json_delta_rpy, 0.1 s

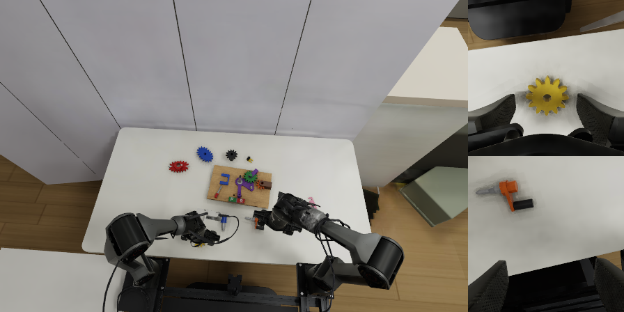R 149 -141 159, 1 1 -100, -28 -96 -1, 69. L 127 133 19, 0 1 -100, 16 99 1, 77. Camera -95 6 1091, 49 0 -87, 3 -100 1

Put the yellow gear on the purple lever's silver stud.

{"left": {"position": {"x": -0.6, "y": 0.4, "z": -2.1}}}
